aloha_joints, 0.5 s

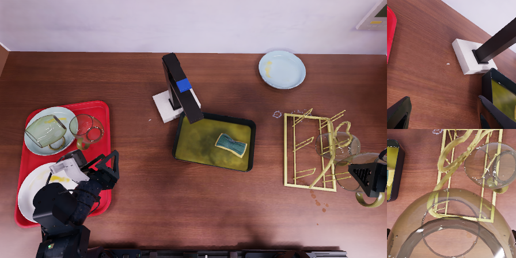R joints -50 78 81 -80 -27 -43, 232 -394 252, 48 14 -86, -1 -99 -16, 93. L joints 13 44 9 11 23 -26, 282 246 132, 91 -19 -38, 5 -84 54, 57. Camera 149 -1 707, 36 1 -93, 2 -100 0
[0.221, 0.774, 0.152, 0.198, 0.399, -0.455, 0.60, -0.876, 1.356, 1.411, -1.388, -0.478, -0.747, 0.97]

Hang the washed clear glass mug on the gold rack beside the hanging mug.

[0.561, 1.038, 0.183, 0.360, 0.673, 0.045, 0.59, -0.892, 1.461, 1.420, -1.322, -0.387, -0.877, 0.54]
